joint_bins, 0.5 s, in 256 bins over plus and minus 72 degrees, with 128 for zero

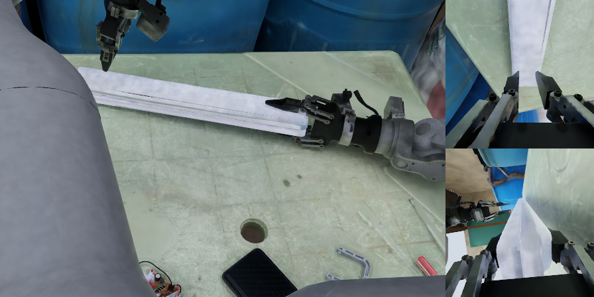R joints -3 50 -69 56 138 -36 -47, 582 -43 53, 31 95 -7, -3 -6 -100, 52. L joints -40 -78 106 -45 -32 3 68, 669 239 88, 6 18 -98, -95 31 -1, 24. Camera 0 197 700, 60 -18 -78, -11 -98 14

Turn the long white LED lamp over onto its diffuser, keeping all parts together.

133 128 119 128 133 130 125 145 131 128 126 129 130 128 127 69
